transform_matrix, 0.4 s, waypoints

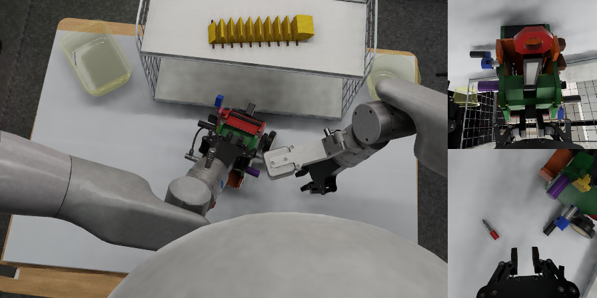R 369 -86 79, -12 32 -94, 91 42 2, 21. L 410 51 132, 67 -21 -71, 29 96 -1, 14. Camera 96 34 1021, 32 4 -95, 11 -99 0
right matrix: -0.399 0.909 -0.123 0.369 0.852 0.417 0.317 -0.086 0.339 0.021 -0.940 0.079; gripper: 0.021
left matrix: -0.682 0.290 0.672 0.410 0.200 0.957 -0.210 0.051 -0.704 -0.009 -0.710 0.132; gripper: 0.014

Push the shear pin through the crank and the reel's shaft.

right matrix: -0.629 0.758 -0.173 0.347 0.714 0.652 0.256 -0.099 0.307 0.037 -0.951 0.084; gripper: 0.016
left gripper: 0.000
